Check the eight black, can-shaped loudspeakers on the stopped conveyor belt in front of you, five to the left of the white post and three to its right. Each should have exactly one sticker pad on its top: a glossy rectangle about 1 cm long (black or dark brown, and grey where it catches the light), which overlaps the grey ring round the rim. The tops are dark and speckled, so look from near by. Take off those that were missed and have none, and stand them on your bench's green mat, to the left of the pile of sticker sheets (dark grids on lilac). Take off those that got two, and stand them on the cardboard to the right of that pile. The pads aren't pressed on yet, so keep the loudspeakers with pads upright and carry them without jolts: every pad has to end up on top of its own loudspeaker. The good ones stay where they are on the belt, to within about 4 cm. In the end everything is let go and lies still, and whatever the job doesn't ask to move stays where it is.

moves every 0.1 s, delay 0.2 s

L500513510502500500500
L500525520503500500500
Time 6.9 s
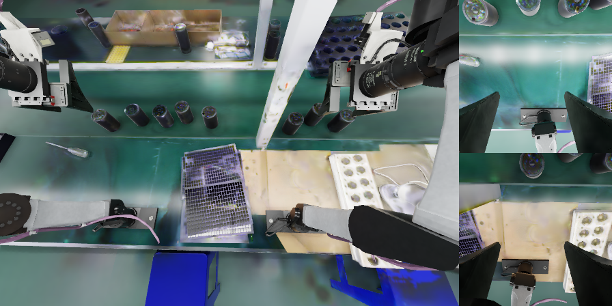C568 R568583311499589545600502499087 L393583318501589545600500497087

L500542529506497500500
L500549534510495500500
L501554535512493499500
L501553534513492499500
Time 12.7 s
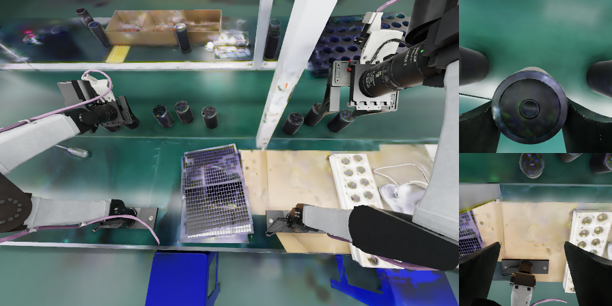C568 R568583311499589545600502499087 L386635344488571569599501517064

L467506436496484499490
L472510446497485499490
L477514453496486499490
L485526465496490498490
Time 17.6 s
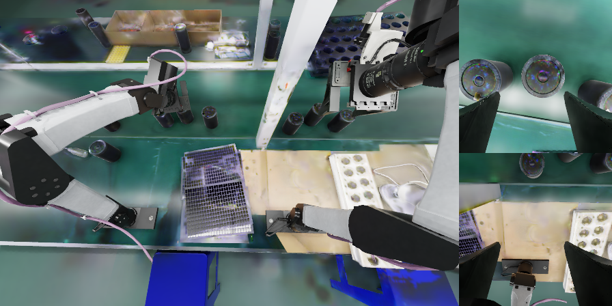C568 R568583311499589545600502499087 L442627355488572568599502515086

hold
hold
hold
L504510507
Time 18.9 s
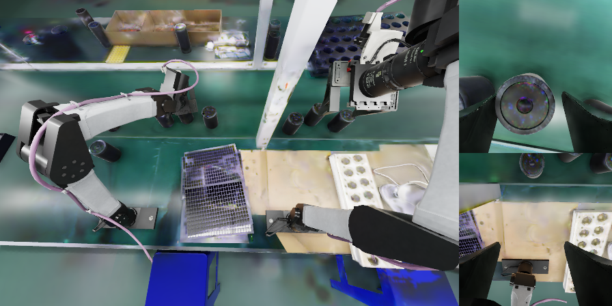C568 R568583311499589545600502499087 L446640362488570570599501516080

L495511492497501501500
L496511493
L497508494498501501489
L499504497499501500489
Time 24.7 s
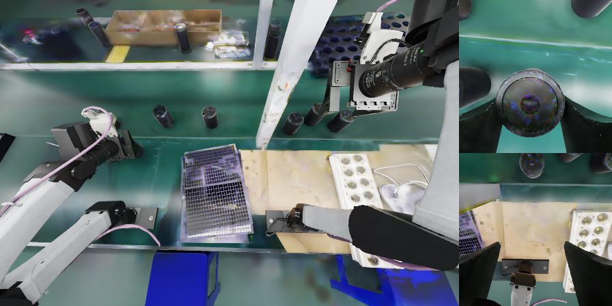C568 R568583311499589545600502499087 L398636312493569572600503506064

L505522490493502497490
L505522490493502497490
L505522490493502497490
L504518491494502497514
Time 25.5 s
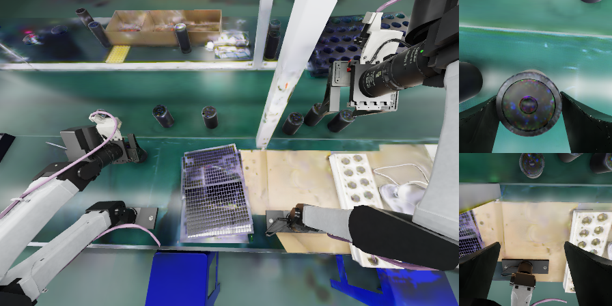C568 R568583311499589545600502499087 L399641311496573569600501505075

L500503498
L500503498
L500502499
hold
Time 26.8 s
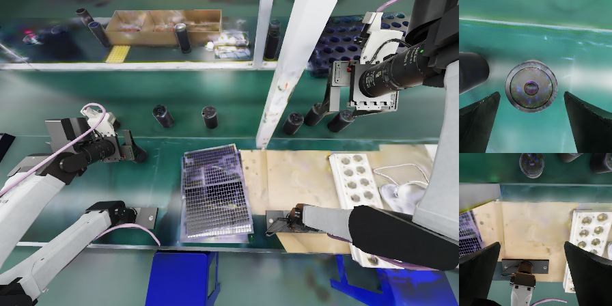C568 R568583311499589545600502499087 L398631309495577564600501507086

L450490546504484501500
L446494549504485501500
L445494550504487501500
L444493552505488501500
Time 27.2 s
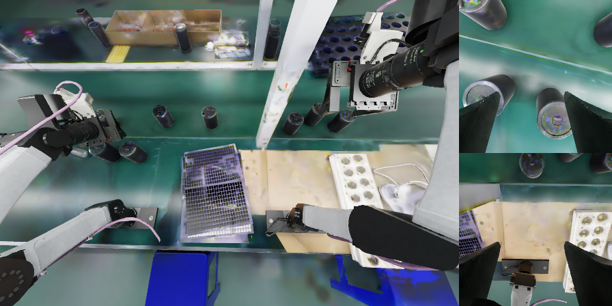C568 R568583311499589545600502499087 L384626322484575564597501523086

L445493552505490502500
L453493545504492502500
L460492538504494502500
L474489525504497502500
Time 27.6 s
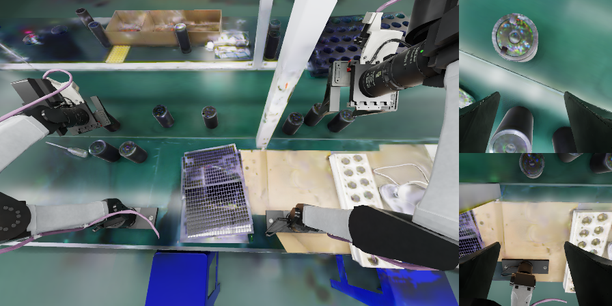C568 R568583311499589545600502499087 L366629337475575561593501537086

L484486516505498502500
L492485511505500502500
L493485510504500502500
L493485509504500502500
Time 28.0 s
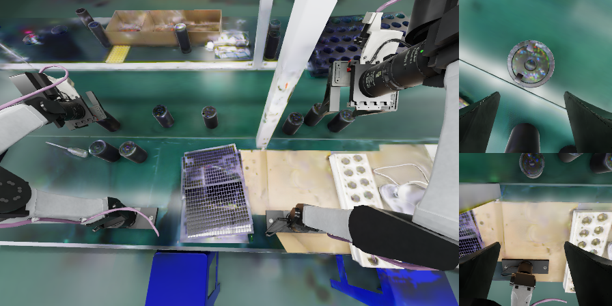C568 R568583311499589545600502499087 L360630342473575560591501541086

L493485510504500502500
L495490507503500501500
L497495504
L499499502
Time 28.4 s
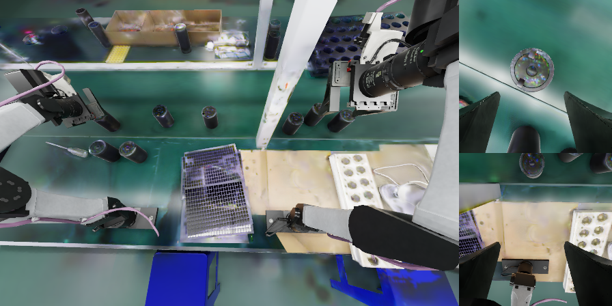C568 R568583311499589545600502499087 L358628344471573562591501541086

hold
hold
hold
L497510508
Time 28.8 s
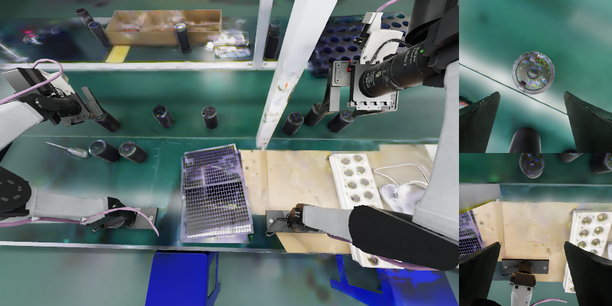C568 R568583311499589545600502499087 L358627345471572563591501541086

L493522515
L493540515
L494551511
L499548502497500499493
L504547490494500498493
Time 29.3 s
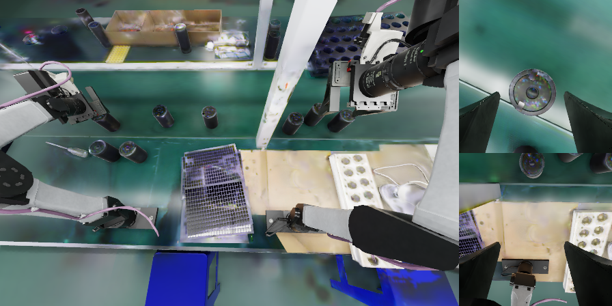C568 R568583311499589545600502499087 L355633352470569566591501541086

L506534486494500498495
L505521488495500498500
L504514489496500498500
L504513490497500499500
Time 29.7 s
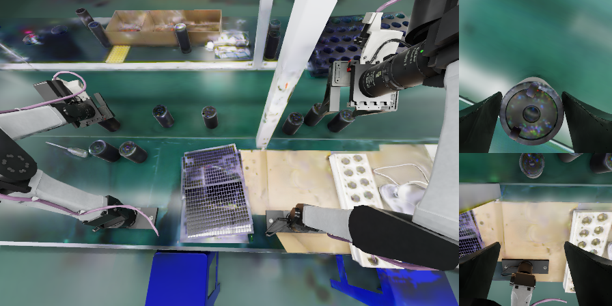C568 R568583311499589545600502499087 L354642353471570565591501540080

L504513490497500499500
L505514489496500498500
L504511490496499498489
L503506494498500499489
L502504496499500499484
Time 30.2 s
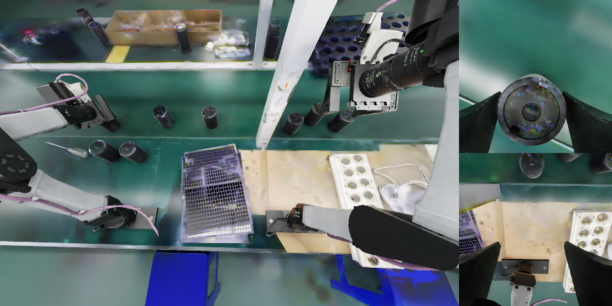C568 R568583311499589545600502499087 L355644352471571564592501540077

L501502498499499500490
L500499500500499500483
L499499499500499500483
L500492498500499500484
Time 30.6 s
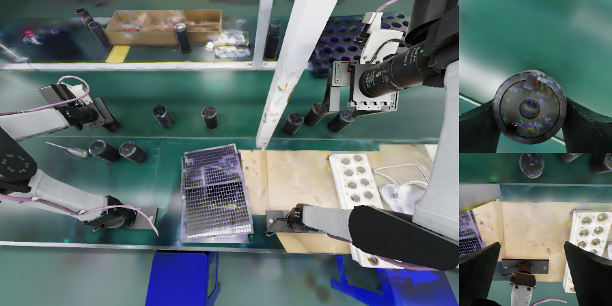C568 R568583311499589545600502499087 L355646351472572564592500540065

L501486496
L503476491
L504466488
L502467495504499502490
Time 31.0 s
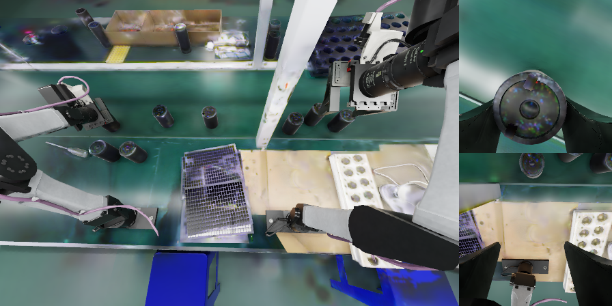C568 R568583311499589545600502499087 L356646350473574562592500540065

L498469503507499503490
L497475506507499503490
L497479505505500503490
L497480505505499502490
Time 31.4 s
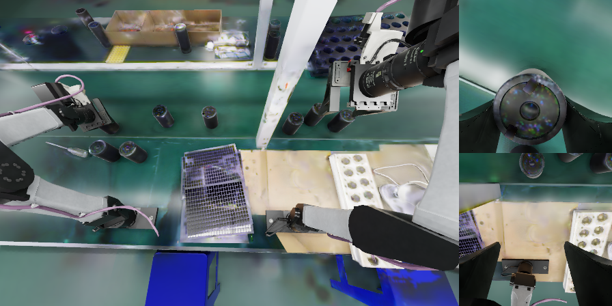C568 R568583311499589545600502499087 L358642346474576560592500540065

L497480505505499502490
L497480506505500502490
L497484505504500502490
L498490505503500502490
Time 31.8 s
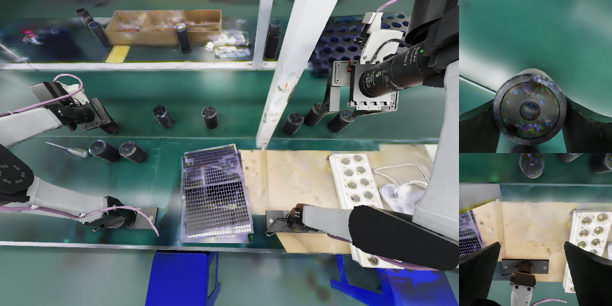C568 R568583311499589545600502499087 L358641346473575561592500540065

L498494504
L498495504
L498495504
L498495504
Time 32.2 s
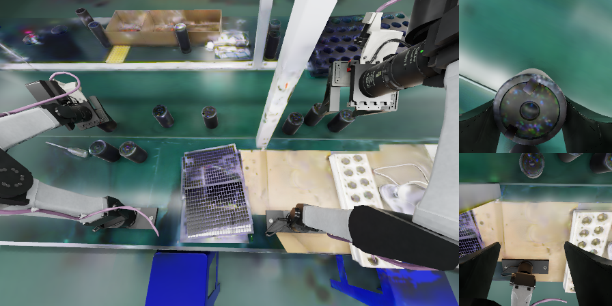C568 R568583311499589545600502499087 L357639346472573562592500540065

L499496503
L499497502
hold
hold
L505491499
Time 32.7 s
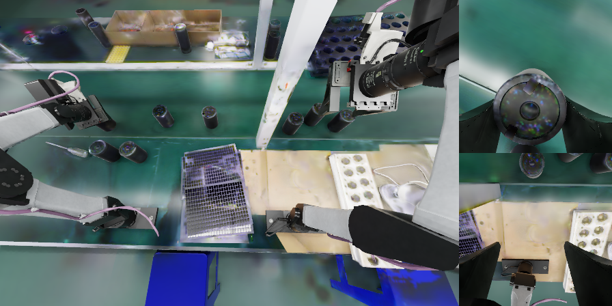C568 R568583311499589545600502499087 L357638347472573563592501540065

L510484496500502500490
L519469492500504500490
L525458490501505500490
L536449488501508500490
L542444486501509500490
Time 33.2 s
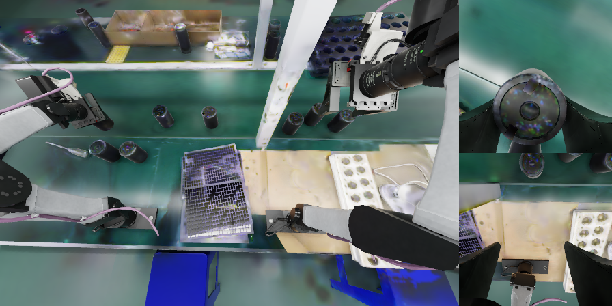C568 R568583311499589545600502499087 L359631344473573562592501539065

L550455482501512500490
L556468479501514500490
L564488473499517499490
L569501469497520499490
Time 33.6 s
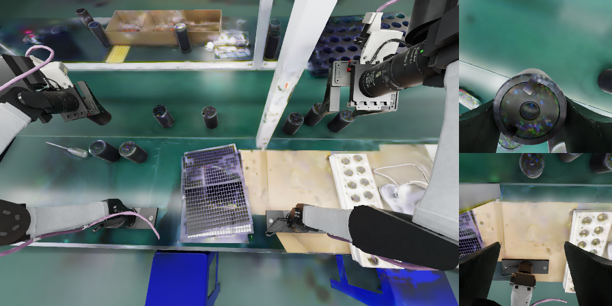C568 R568583311499589545600502499087 L374612339479571567596501529065

L572514464494522499490
L573523460492524499490
L572525461492526500490
L571524460492527500490
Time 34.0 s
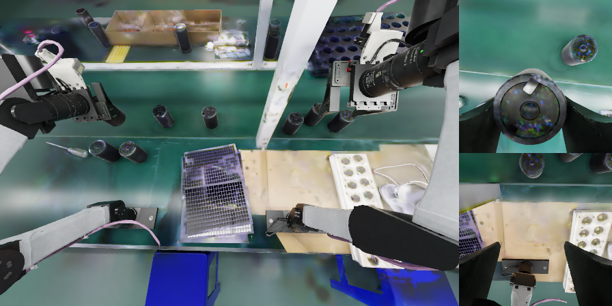C568 R568583311499589545600502499087 L397604330496568573600501504065

L570523460492528501490
L569523460492529502490
L569523460492530503490
L568524460492530503490
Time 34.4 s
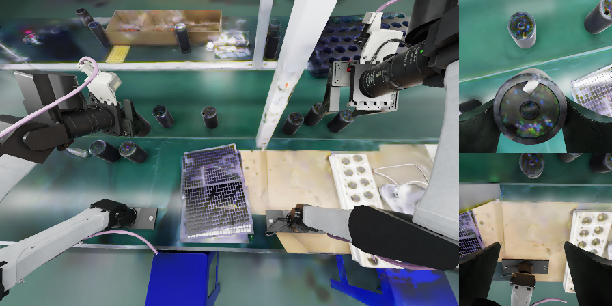C568 R568583311499589545600502499087 L423605319520568570596501471065

L567524460492529504490
L567524460492529505490
L569523463493527505490
L571517467495526504490
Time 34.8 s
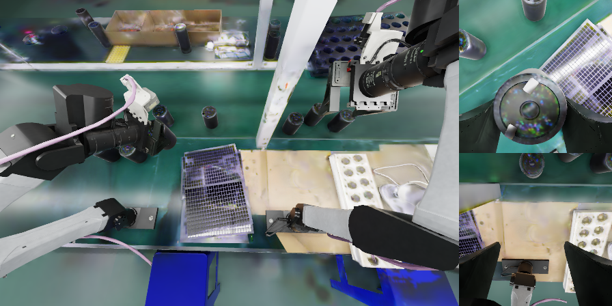C568 R568583311499589545600502499087 L447606307544569558579501439065

L573511470496523503490
L574510471497522504490
L575512472497519504490
L575513474497517504490
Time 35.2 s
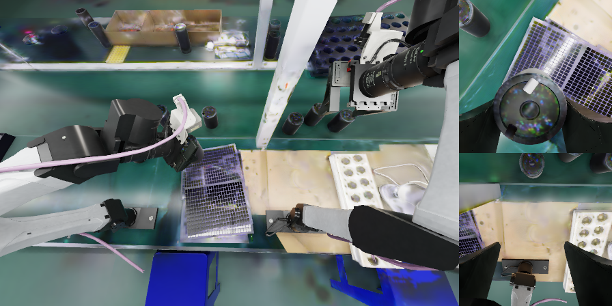C568 R568583311499589545600502499087 L472608296557571541557501418065

L575514479497514504490
L576515482497512504490
L572516487498510504490
L567519490498508504490
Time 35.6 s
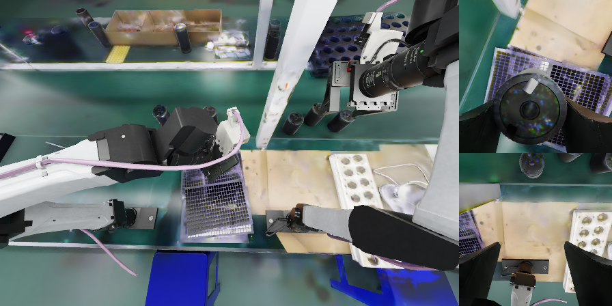C568 R568583311499589545600502499087 L498607288564572528539501408065

L558527493498506504490
L552535494497505505490
L543549494497504506490
L538557493497503505490
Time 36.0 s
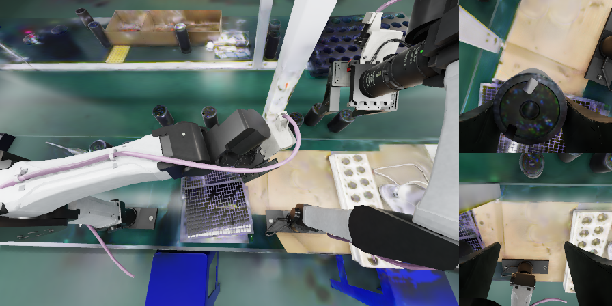C568 R568583311499589545600502499087 L520608287567571523532501405065

L528568493498503506490
L521575493498503506490
L510577493497502507490
L498583491496501510490
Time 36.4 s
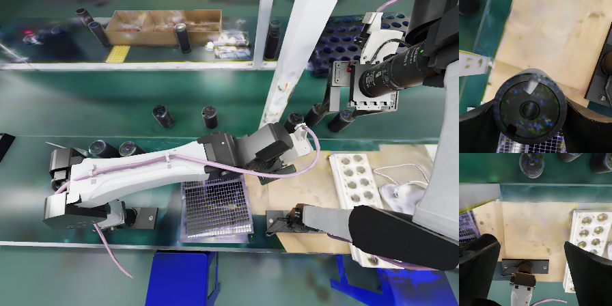C568 R568583311499589545600502499087 L534619287569569522529501404065

L492578490496501511490
L490569490496501511490
L489553490497501510490
L490543491497501509490
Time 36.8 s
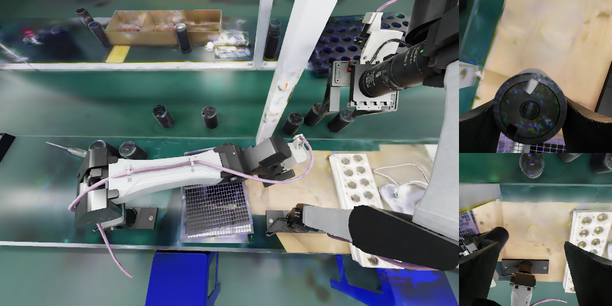C568 R568583311499589545600502499087 L538632287570569522529501404065

L490538491497501508490
L490538491497501508490
L490538491497501509490
L490538491497501509490
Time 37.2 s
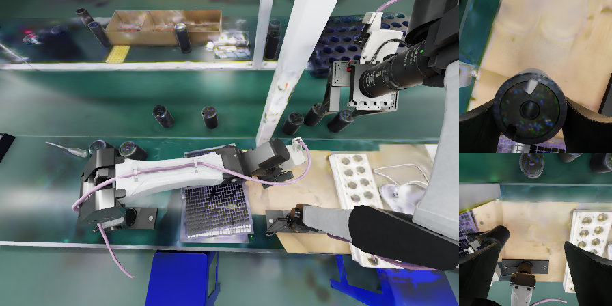C568 R568583311499589545600502499087 L538634287569569522529501404065

L491533492497501508514
L493523495498501506506
L496510498499500502520
L497506499499500501514
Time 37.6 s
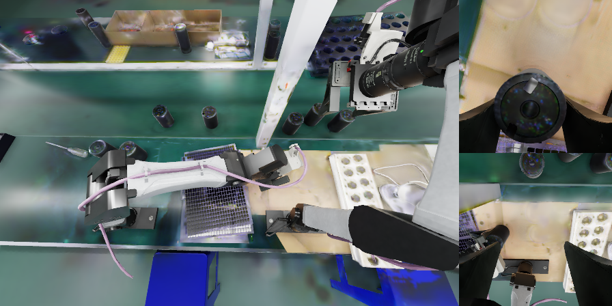C568 R568583311499589545600502499087 L536642285565573520528501404070

L497506499499500501510
L499502500
hold
hold
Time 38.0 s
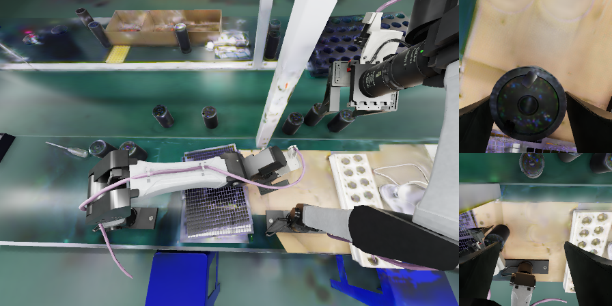C568 R568583311499589545600502499087 L535644285564574519528501404086

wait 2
L492488498
L483476495
L471455492
L465428491501500496500
L464411492502500492500
L461411493502499492500
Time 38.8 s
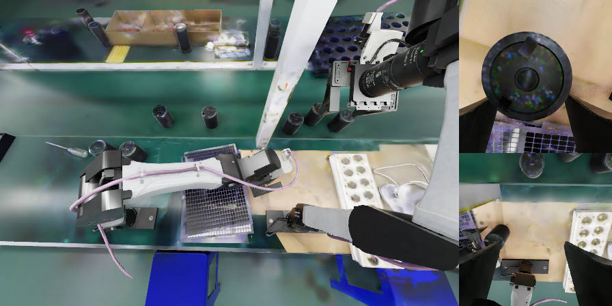C568 R568583311499589545600502499087 L527644283558579518528501404086

L451428499501497495500
L444443504501495498500
L437457515500491500500
L434463523500489500500
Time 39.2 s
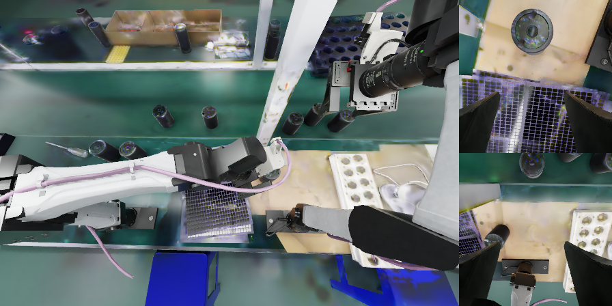C568 R568583311499589545600502499087 L513620279561577519528501404086

L432467526500486500500
L431469525500485500500
L431470524500484500500
L431472524500483501500
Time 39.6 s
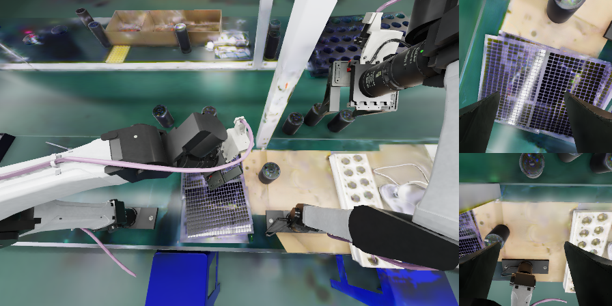C568 R568583311499589545600502499087 L490611286554580525541501409086

L431473523500481501500
L432474523499479501500
R506510508501501500500 L432473523500477500500
R511520517502502500500 L433470524500476500500
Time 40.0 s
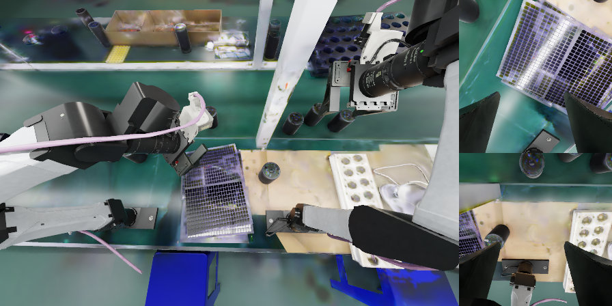C568 R568583311499589545600502499087 L467604294544584533559501419086

R520535527504503500500 L434466524502475499500
R524544532507502500500 L435463525503474498500
R526550533508499500500 L434464523503475498500
R524551532508496501500 L434464523502477499500
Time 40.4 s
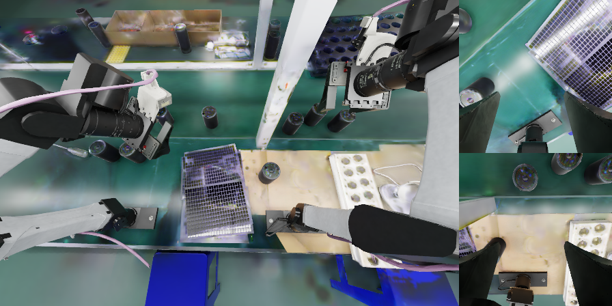C568 R573590319502586551600501496087 L442600302528588539580501440086

R524550533509494501500 L434466522502479499500
R523553535508493501500 L436469523501481500500
R522558534506493502500 L436473523500482500500
R522559533506493502500 L437474523501483500500
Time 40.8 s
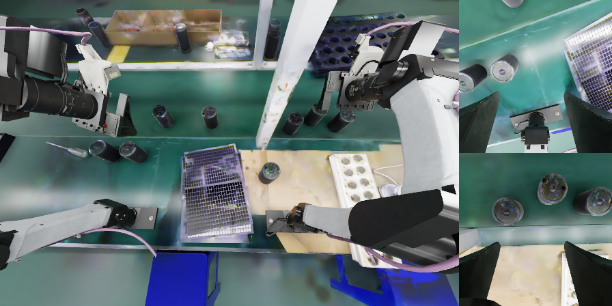C568 R584605333503577563600499496087 L418592310513589544595501470086

R518550527504495502500 L447476519502485500500
R513542521501496503500 L457478515503488500500
R505526511500497502500 L476483508504495500500
R502515504499497502500 L489487503504499500500
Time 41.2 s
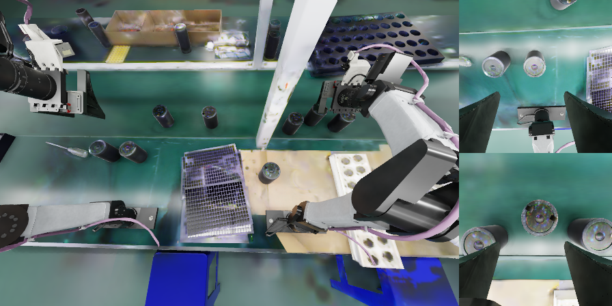C568 R592622346501572570600499499087 L397586317502591542600501495086

R500507500 L499489499503502500500
R501505500 L500489499503502500500
R501506500 L499489499503502500500
R501505500 L499490499503502500500
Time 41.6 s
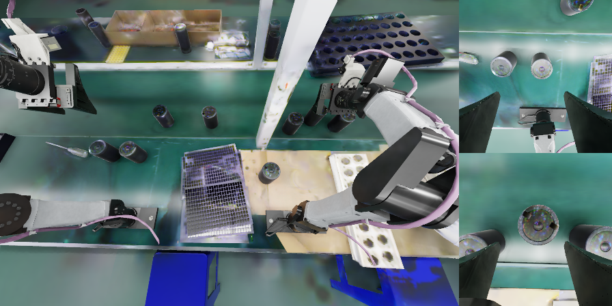C568 R592625348499572570600501501087 L393585318500590543600501499086

R501504500 L499492499503502500500
R500502500 L500495499
L500497499
L500497499
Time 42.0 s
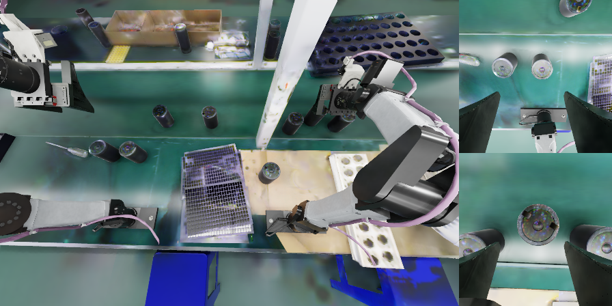C568 R593627348498572569600501502087 L392583319501590544600501498086

L500498499
L500498499
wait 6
R503512507
R505523514
R505540516
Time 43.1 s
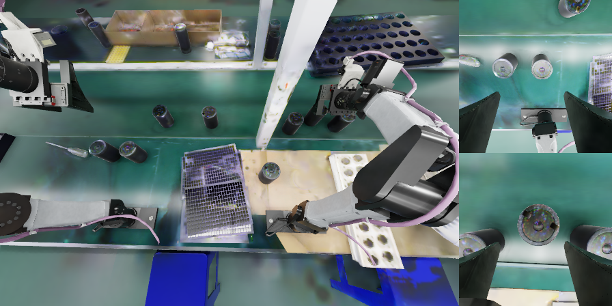C568 R593627348498572570600501502087 L393583318501589545600501497086

R503549513
R500545505498501501492
R497537498497501501492
R496520497498501501495
